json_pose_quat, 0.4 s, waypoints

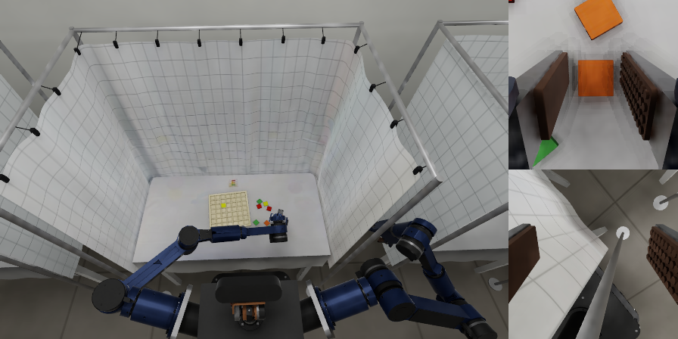R 234 -501 303, 28 1 -96, -64 -74 -20, 63. L 420 -159 26, 35 -12 -93, -32 -95 0, 32. Camera -118 -6 1337, 55 -2 -83, -4 -100 0
{"right": {"position": [0.234, -0.501, 0.303], "rotation": [0.056, -0.924, 0.355, -0.132], "gripper": 0.063}, "left": {"position": [0.420, -0.159, 0.026], "rotation": [0.032, 0.969, -0.158, 0.187], "gripper": 0.032}}

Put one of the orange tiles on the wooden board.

{"left": {"position": [0.419, -0.161, 0.017], "rotation": [0.033, 0.969, -0.160, 0.185]}}
